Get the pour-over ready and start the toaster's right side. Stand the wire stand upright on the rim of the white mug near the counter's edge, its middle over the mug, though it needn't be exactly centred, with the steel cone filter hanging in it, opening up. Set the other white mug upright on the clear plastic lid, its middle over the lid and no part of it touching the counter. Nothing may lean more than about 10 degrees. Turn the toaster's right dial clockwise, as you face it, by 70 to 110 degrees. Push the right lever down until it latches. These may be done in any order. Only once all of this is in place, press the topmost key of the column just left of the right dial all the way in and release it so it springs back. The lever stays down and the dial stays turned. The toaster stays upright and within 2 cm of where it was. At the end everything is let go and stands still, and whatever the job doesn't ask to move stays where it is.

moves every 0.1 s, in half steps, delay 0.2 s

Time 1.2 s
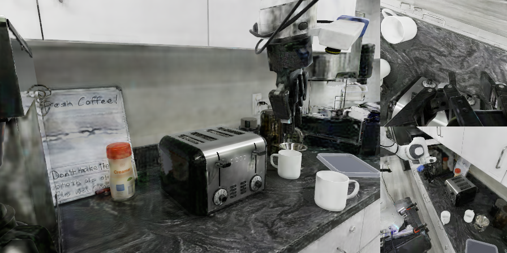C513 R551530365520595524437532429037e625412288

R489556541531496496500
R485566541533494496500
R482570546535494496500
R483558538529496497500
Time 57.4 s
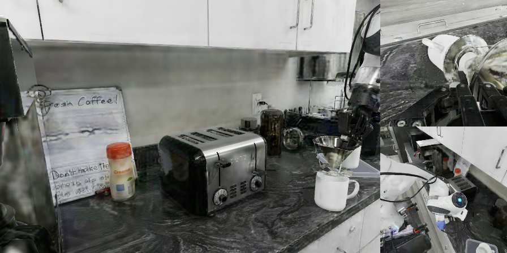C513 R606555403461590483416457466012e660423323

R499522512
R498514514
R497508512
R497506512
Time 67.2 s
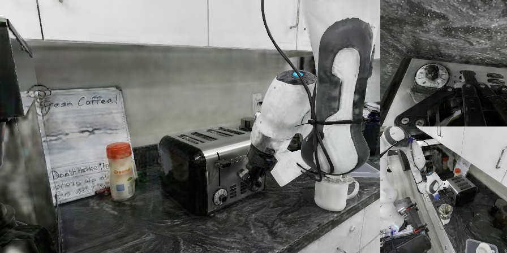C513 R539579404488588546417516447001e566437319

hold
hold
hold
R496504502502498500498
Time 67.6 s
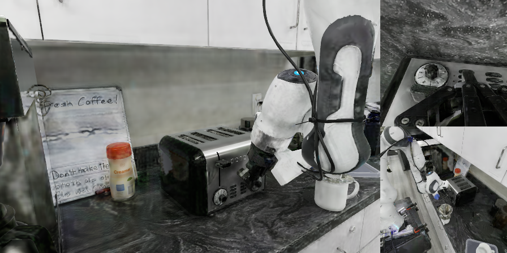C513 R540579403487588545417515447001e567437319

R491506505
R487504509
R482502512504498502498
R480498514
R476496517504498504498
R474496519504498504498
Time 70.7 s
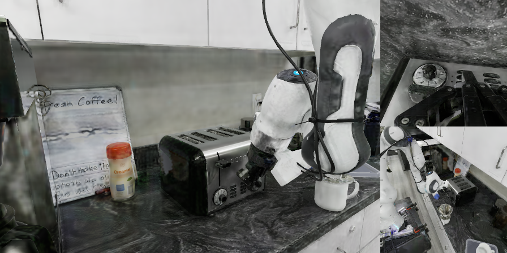C513 R539579402487588545417516446001e567437318

hold
hold
hold
hold
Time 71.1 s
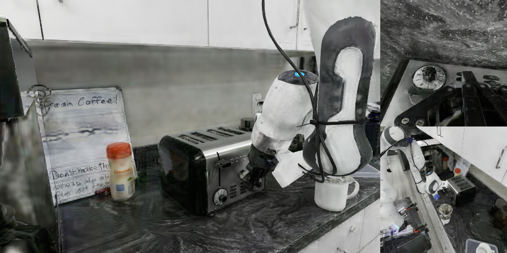C513 R539580402487588545417516446001e566437318

R494500503
R489500507502500502498
R483498510
R478496514
R482496512
R480496514502500502498
R482496514
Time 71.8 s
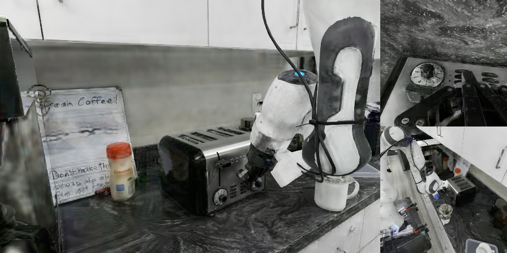C513 R538579403486588546418515445001e566437318

R482496512
R482496514502500502498
R478492516
R478492518
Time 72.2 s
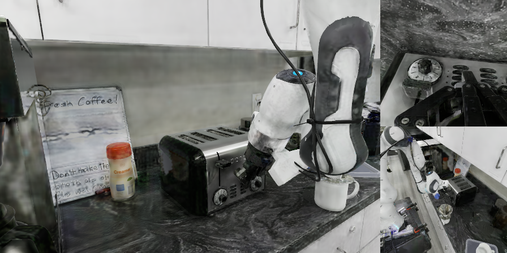C513 R537578403485587546418515445001e566437318

R478492518
R480494516
R482494516
R482494516
R482494516
R482494516
R482494516
R482494516
R503492494
R523490473500502498498
R544488451498504498498
R544488451
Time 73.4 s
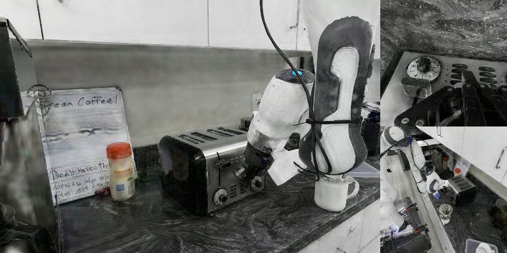C513 R537578403485587547418515445001e566437317

R542452436496504496540
R537412428497504494540
R525376426492504479540
R516364417486506466540
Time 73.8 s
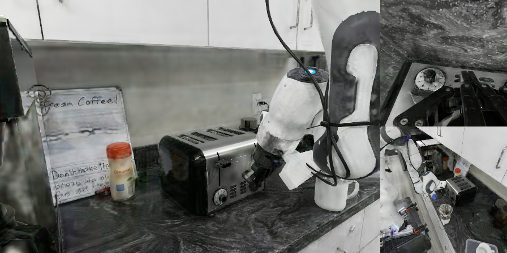C513 R542574398488586549417519447013e569433308

R511406425481506472540e628414404
R511446437480504480540e597442447
R516480453484504486540
R521504472487502492540
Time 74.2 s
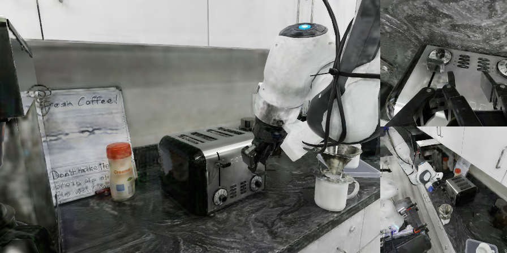C513 R542558392497587550419527449043e579424293

R526510487491502493531
R523510489491502495523
R520510488493502495514
R511508489492502497505
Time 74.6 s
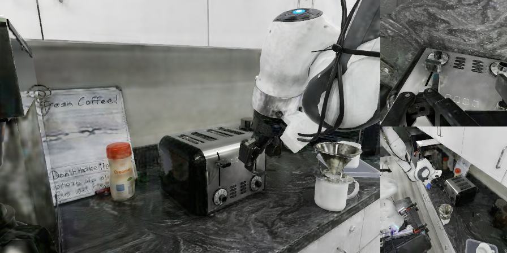C513 R543556389501588547419528448082e584421290

R505506491
R501502494
hold
hold
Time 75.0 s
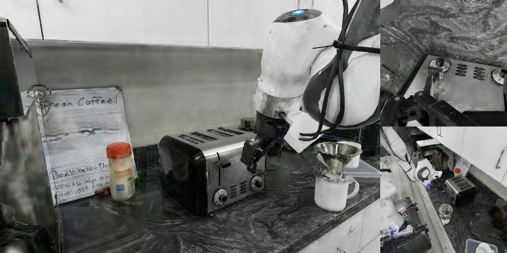C513 R544557387502590544419527448088e585421291

hold
hold
hold
hold
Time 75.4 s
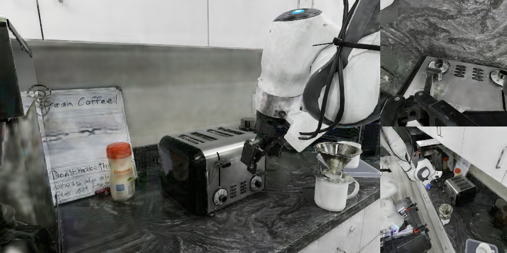C513 R544557387502590543419527448088e586420292

hold
hold
hold
hold
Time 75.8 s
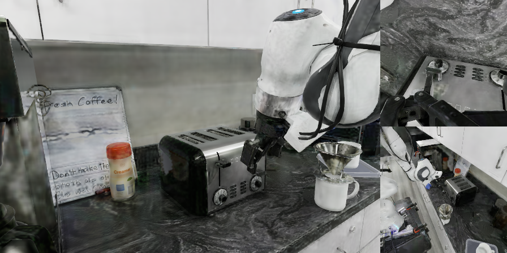C513 R544557387502590543419527448088e586420292

hold
hold
hold
hold
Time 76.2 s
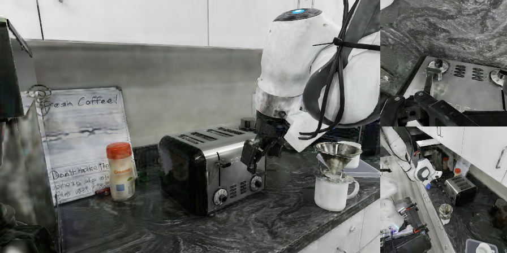C513 R544557387502590543419527448088e586420292

hold
hold
hold
hold
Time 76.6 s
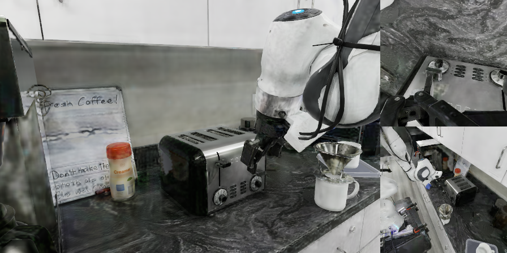C513 R544557387502590543419527448088e586420292

done
